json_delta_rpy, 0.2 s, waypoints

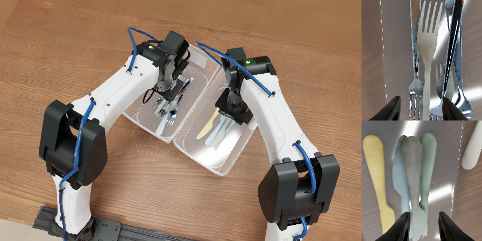R 398 -109 78, -7 -9 -99, -38 -92 11, 28. L 446 112 67, 17 1 -99, -35 -93 -7, 40. Camera 148 2 748, 29 6 -95, 20 -98 0

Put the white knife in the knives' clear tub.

{"right": {"position": {"x": 12.1, "y": -13.9, "z": 55.0}, "rotation": {"roll": 7.5, "pitch": -5.7, "yaw": -1.7}, "grip": 0.31}, "left": {"position": {"x": 4.2, "y": -2.6, "z": 20.1}, "rotation": {"roll": -1.6, "pitch": -1.0, "yaw": -0.5}, "grip": 0.45}}
